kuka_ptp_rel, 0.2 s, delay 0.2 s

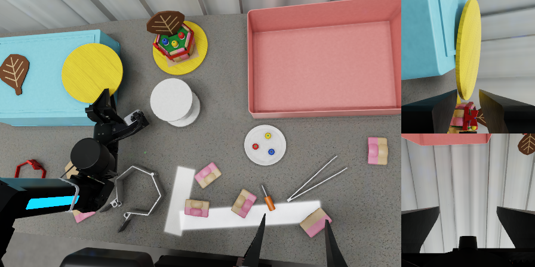R joints 0 3 1 0 4 -2, 248 -257 278, 100 -4 -9, 4 100 2, 84. L joints -20 141 51 78 -27 92, 497 158 103, 97 14 -22, 24 -10 97, 29. Camera 322 -210 726, 13 21 -97, 3 -98 -21

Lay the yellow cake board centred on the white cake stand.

L: PTP_REL {A1 0.29, A2 0.61, A3 1.40, A4 -0.78, A5 0.28, A6 0.08}
L: GRIP(30.0)
